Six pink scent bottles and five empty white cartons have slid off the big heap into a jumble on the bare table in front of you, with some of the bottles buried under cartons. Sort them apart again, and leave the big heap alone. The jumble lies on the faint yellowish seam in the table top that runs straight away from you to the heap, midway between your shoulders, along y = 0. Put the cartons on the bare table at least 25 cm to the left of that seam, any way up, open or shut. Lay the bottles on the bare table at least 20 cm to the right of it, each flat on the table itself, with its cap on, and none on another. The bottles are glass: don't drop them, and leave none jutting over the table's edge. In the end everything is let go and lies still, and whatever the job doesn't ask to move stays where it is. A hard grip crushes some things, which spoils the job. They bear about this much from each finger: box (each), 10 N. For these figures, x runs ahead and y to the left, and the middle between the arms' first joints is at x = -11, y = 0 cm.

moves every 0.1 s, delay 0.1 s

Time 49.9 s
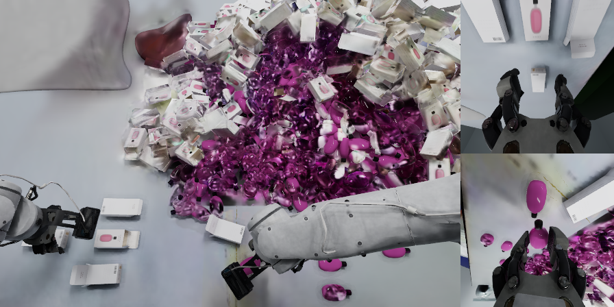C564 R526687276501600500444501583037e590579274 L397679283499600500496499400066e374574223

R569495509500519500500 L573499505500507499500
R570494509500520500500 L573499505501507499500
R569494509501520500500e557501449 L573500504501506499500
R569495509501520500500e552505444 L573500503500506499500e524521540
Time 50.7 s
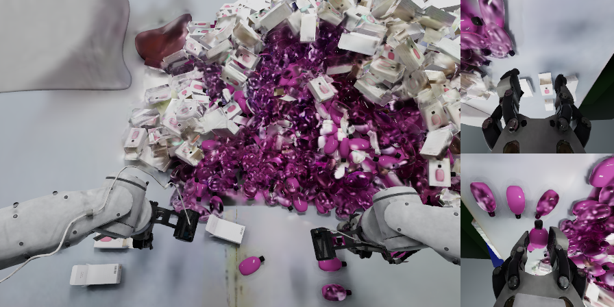C564 R579685283500600500493500600037e628577242 L454679286500600500481500402066e391586253

R529527504500505499500 L572500504500506500500
R512528499e498514502 L571501505500505499500
R505524498e498514503 L570502505501505499500
R499513498 L560505503501505500500
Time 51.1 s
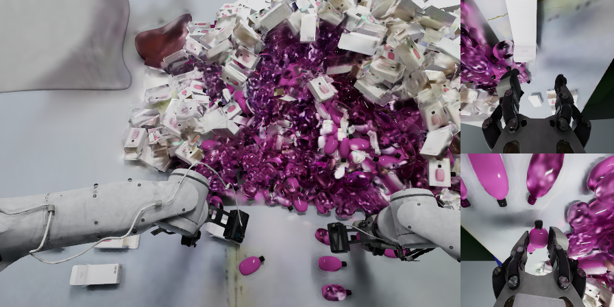C564 R590694285501600500501500600037e630580239 L481680288500600499474499404066e410592267

R499504499 L552507501500504500500
L535511502
L524513502
L512509501e513499504
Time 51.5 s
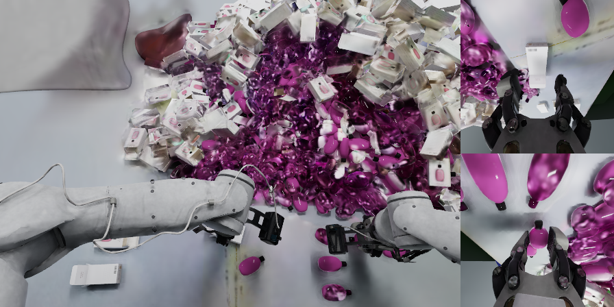C564 R590696284501600500501500600037e630582239 L499683289500600500469500405066e427596272

L505503499e506495503
L501499502
L501499502
hold
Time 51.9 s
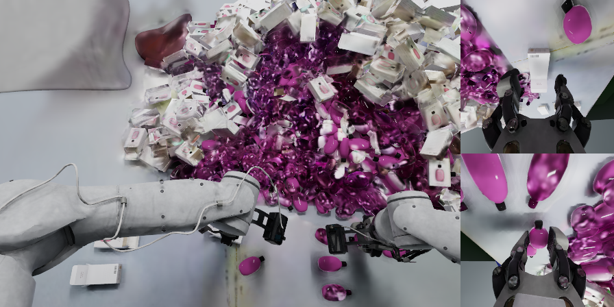C564 R590696284501600500501500600037e630582239 L501685289500600500470500405066e430596273

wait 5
R500505500 L501508499
R500510500 L501516499
R501512499 L500523498500499500500
R502510498500499500500 L499525498
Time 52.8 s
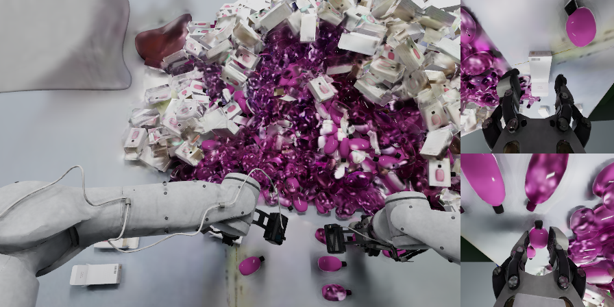C564 R589698285500600500501500600037e629582240 L501688289500600500470500405066e431597273

R501506498500499500514 L499523498
R501503498499500500513 L499519498
R501501499499500500510 L500514498499500500495
R501501499 L500511499499500500495
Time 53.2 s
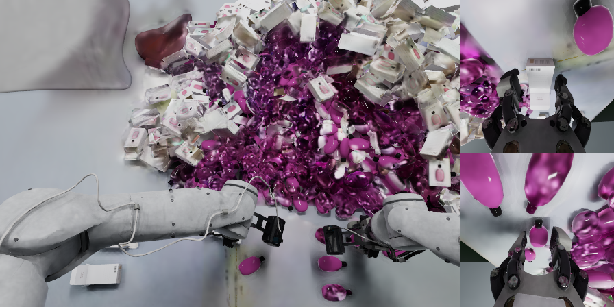C564 R589700285500600500500500600048e628583241 L501696289501600500470500404066e432601271

L500507500500500500495
L500503499500500500495
L500501499500500500495
L500501499500500500495
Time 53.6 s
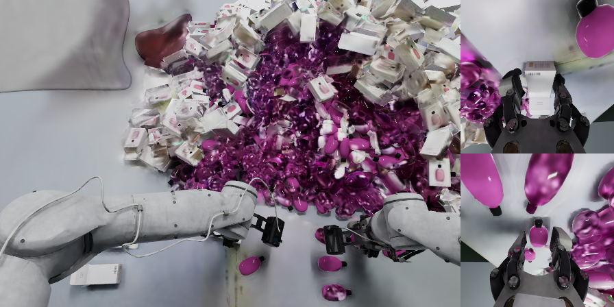C564 R589700285500600500500500600049e628583241 L501698289501600499470500405059e433602271

L500501499500500500495
L500501499500500500495
L500500500500500500495
L500500500500500500495
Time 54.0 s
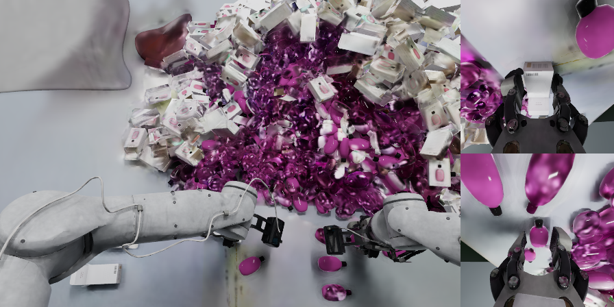C564 R589700284500600500500500600049e628583241 L501698289501600499470500404052e433602271

hold
hold
R500494500 L500490500500500500508
R500488500 L500480500
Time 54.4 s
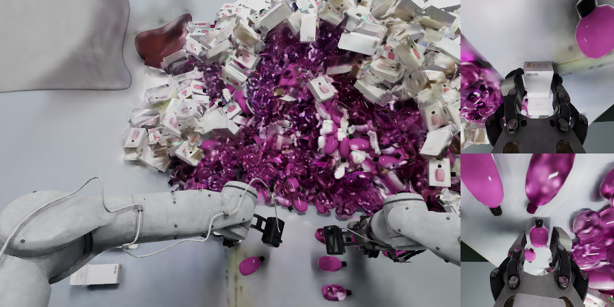C564 R589700284500600500500500600049e629583241 L501698288501600499470499405051e432601271

R500479501 L491467503501499500500
R500475502 L482461506501498500500
R493471502502499501505 L462467509501497500500
R486469501502498501505 L446476511501496500500
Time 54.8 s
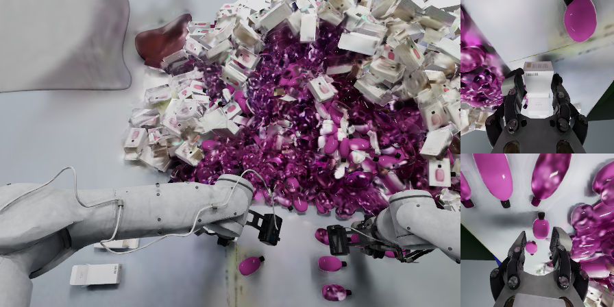C564 R589692283500600499499501600049e630581238 L496686288501600499472499404051e425596271

R473473497501495501500 L434488511500494500500
R465479496501493500500 L433493511500495500500
R458488493501492500500 L431497511500495500500
R455495493501492500500e488508522 L431498510500494500500
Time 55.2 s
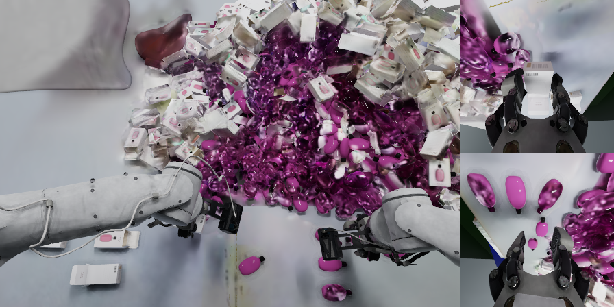C564 R578684281500600500493500600053e630579239 L472682293501600499477500403051e406589264

R455500491500492500500e485513524 L431498510500494501500
R454503489499492501500 L431497510501495501500e463493465
R454503489500492501500 L431497510501495500500e467494464
R455502489500492500500 L432498508500494500500
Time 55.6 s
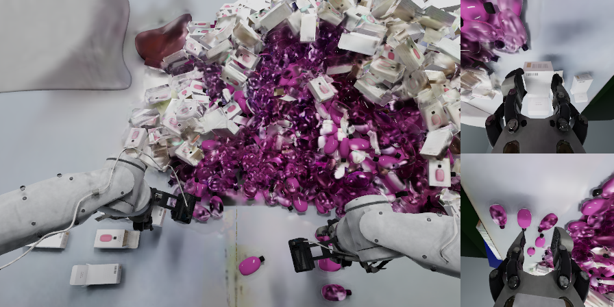C564 R561684278500600500483500598053e623582249 L445681296500600500483500401051e390585252

R455502489500492500500 L431498510500493500500
R455503490500492500500 L431498511500494500500
R455503490500492500500e470518524 L429498510500494501500
R455503490500492500500e468519522 L430498510500493501500
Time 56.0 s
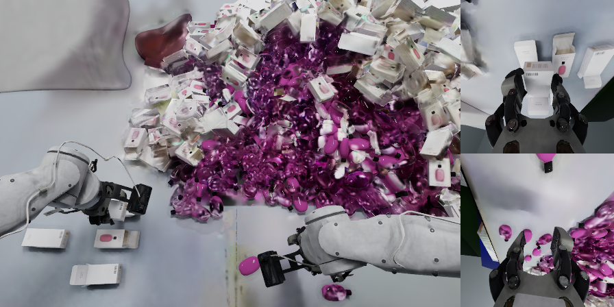C564 R543685274501600500472500596053e612586261 L418681300501600500490500401051e382581241

R455503490500492501500 L430499510500493500500
R457502491500492501500 L429499510500494500500
R463502492500494500500 L433504509500494501500
R467502493500495500500 L436508509500494502500
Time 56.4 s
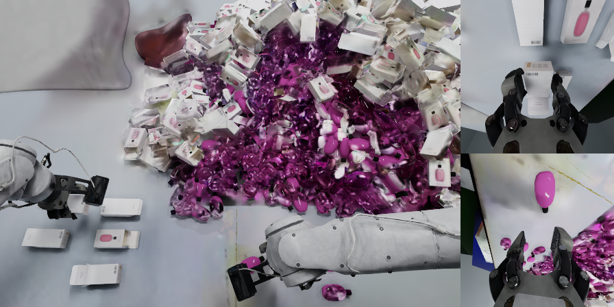C564 R527686270500600500462500593053e599592269 L392681303502600500497500400051e379578238

R472502494500495500500 L457520506500497501500
R476501496500496500500 L474528503
R481501497e480496508 L490528499
R485500498e483494508 L495522498
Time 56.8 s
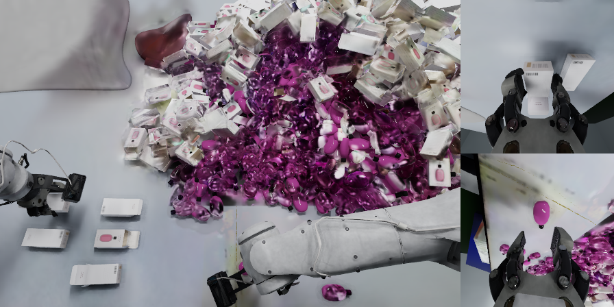C564 R516687267500600499457501590053e589594273 L377689306501600501500501400051e382580242

R493499501 L498512499e505500509
R498499502 L499504499e503496506
L498498501
L499498502
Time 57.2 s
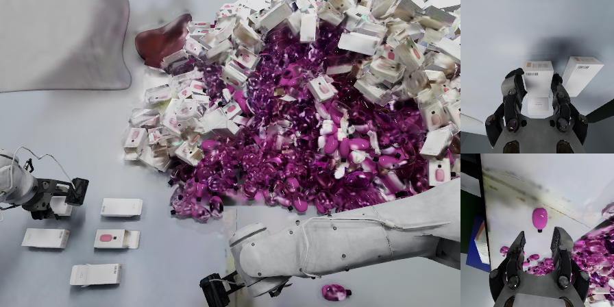C564 R513687266500600500456501590053e585593274 L376694305501600500500500400051e383581245

hold
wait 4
R500508500 L500505500
R500516500500499500500 L501510500
R501523499 L500511498
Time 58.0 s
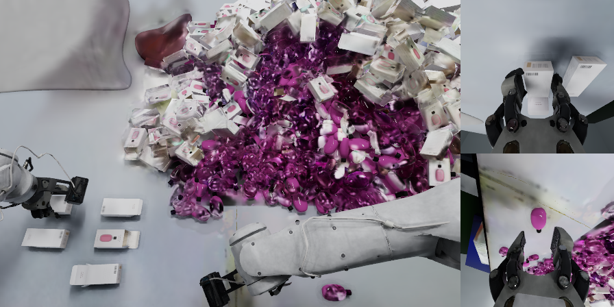C564 R513688267500600500456500590053e585594274 L376694306501600501500501400051e384581245

R501525498 L500510497
R501522498 L499506498500499501516
R500519498 L500503498499499500516e503496506
R500515499 L500501499499500500511e503494507
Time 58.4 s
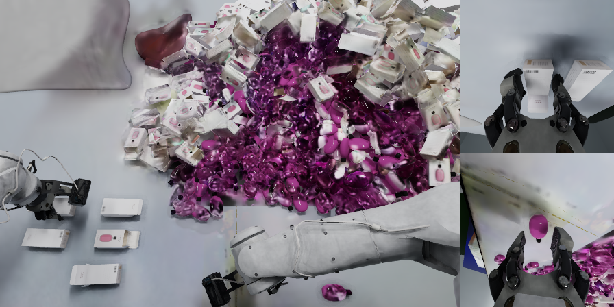C564 R513697268500600500456500590053e583598273 L376697306501600500501500400060e385583246

R500512499 L498499500
R500506498500499500477
R499502498500499500477
R499501498500499501484 L498501498
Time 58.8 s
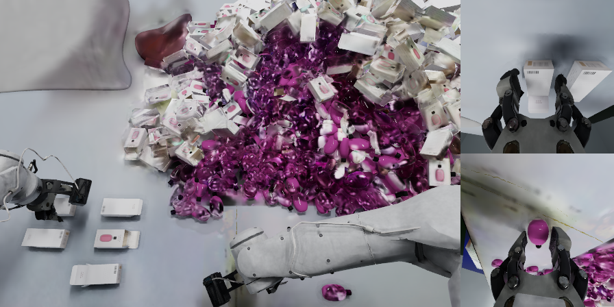C564 R513701268500600500456500590041e582600273 L376697306501600500501500400066e386581248

R499501498500499501494 L498501498
R500500498500500500494 L499500499
R501501498499500500494
R500501499499500500504
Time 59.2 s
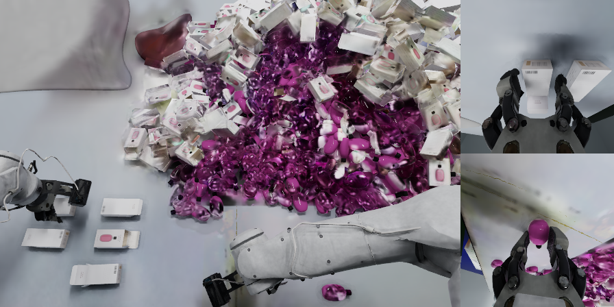C564 R513701267500600501455499589037e582600273 L376697305500600500501500400066e386581248

hold
hold
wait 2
R500490500 L500490500
R501480500 L500480500
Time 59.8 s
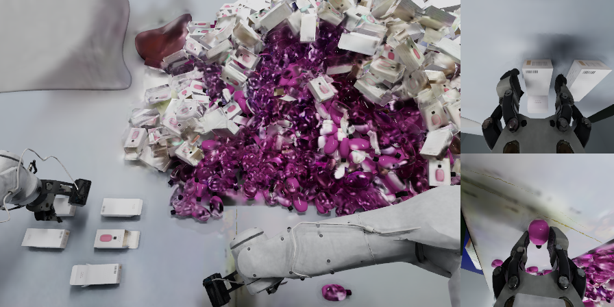C564 R513700267500600500455500589037e583599273 L376697305500600499501499400066e385581247

R512471502501502500500 L500468501
R525468503501505500500 L501462502
R545474503501508501500 L501466504
R558482503501511501500 L502473504
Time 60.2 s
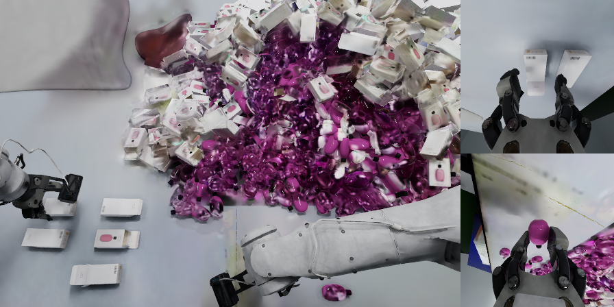C564 R521690267500600499459501591037e592593271 L376685305500600499501499400066e382575243

R568490501501513500500 L501485502e499486499
R568492500501513500500 L501494502e502488504
R569494500500512500500e560490444
R569494501500513500500e554493436
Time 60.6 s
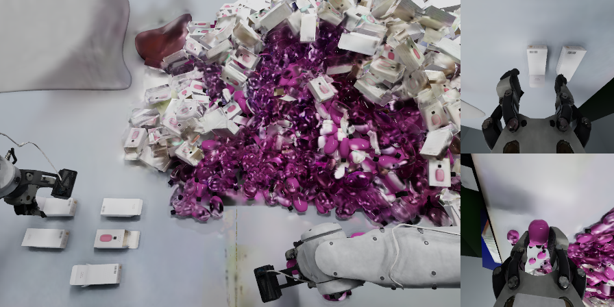C564 R547686267500600500474500597037e615586257 L375680305500600500502500400066e381571242

R569495501500514500500 L502500501
R568495500500514500500 L502500501
R565500501501513500500 Le504491507
R561505501501512500500 Le505489508
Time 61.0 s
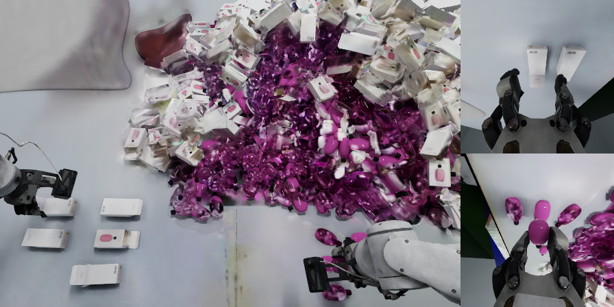C564 R574685267500600499491501600037e632583233 L376680305501600500501500400066e381570242

R545517501501508500500
R530527502501504500500
R513527498
R505523498
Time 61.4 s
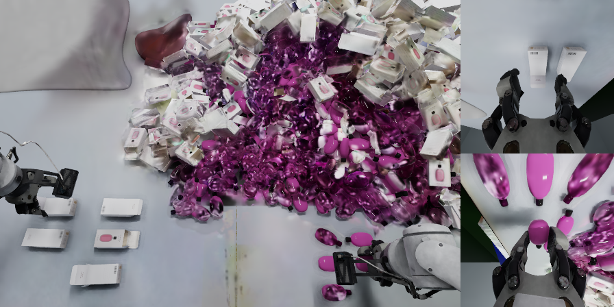C564 R590692268500600501501499600037e635582222 L376680306500600500501500400066e382568244

R499517499 Le506489508
R500514499e498509505 Le507488509
R500511499e498508503 L498499500
R500510499
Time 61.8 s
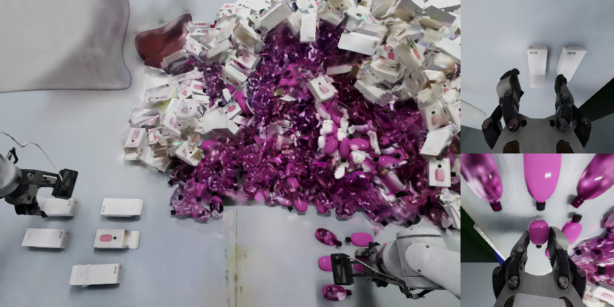C564 R590698268500600501501499600037e635585225 L376680306500600500501500400066e384566246

R499505501500500500514
R500502501500500500513 Le503494504
R500500500500500500510 Le503494504
hold
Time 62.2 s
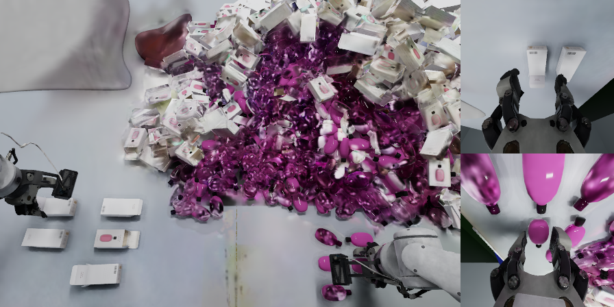C564 R590700268500600500501500600048e634586226 L376680305500600500501500400066e384565247

hold
hold
hold
hold
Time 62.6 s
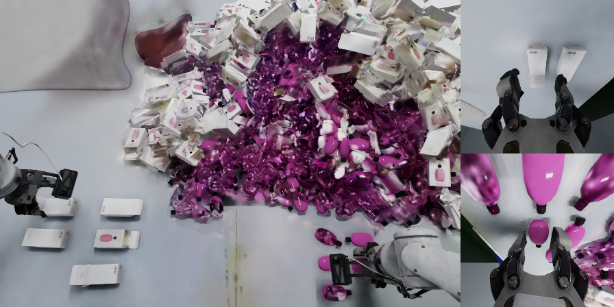C564 R590700268500600500501500600049e634586226 L376680305500600500501500400066e384565247

hold
hold
hold
R502489500
R503477500
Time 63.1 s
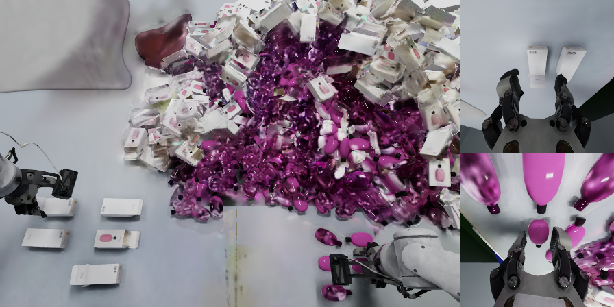C564 R590700267500600500501500600049e634585225 L376680305500600500501500400066e385564247

R505463503
R506456504
R505461505
R503469505
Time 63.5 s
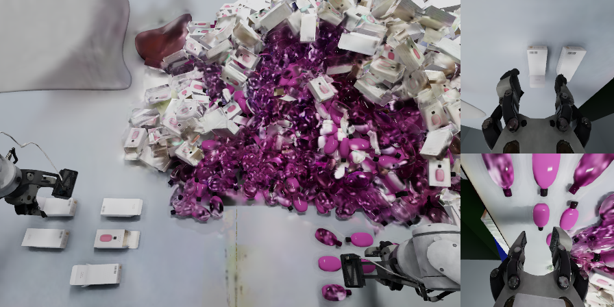C564 R593686266500600499500501600049e636582216 L376680305500600500501500400066e385564247

R501483504
R500494504
hold
hold
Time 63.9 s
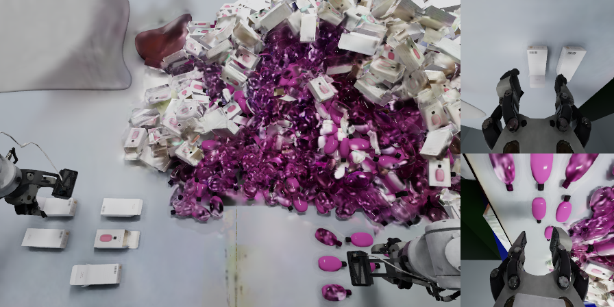C564 R593680267500600500501500600049e637581212 L376680305500600500501500400066e385564247

hold
hold
hold
hold
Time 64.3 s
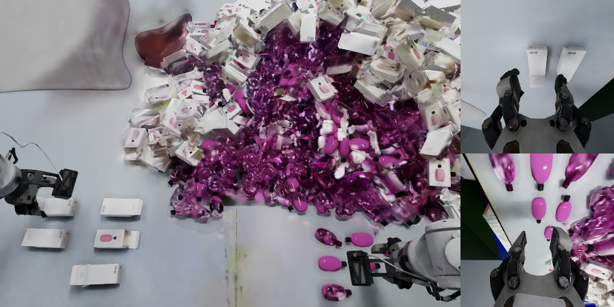C564 R593680267500600500501500600049e637581212 L376680305500600500501500400066e385564247

hold
hold
hold
hold
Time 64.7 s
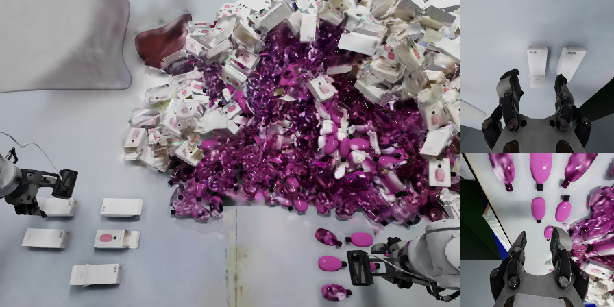C564 R593680267500600500501500600049e637581212 L376680305500600500501500400066e385564247

hold
hold
hold
hold
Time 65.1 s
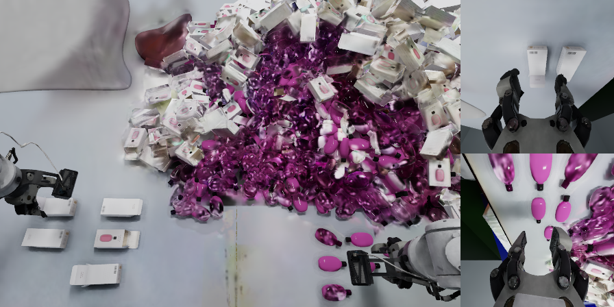C564 R593680268500600500501500600049e637581212 L376680305500600500501500400066e385564247

done
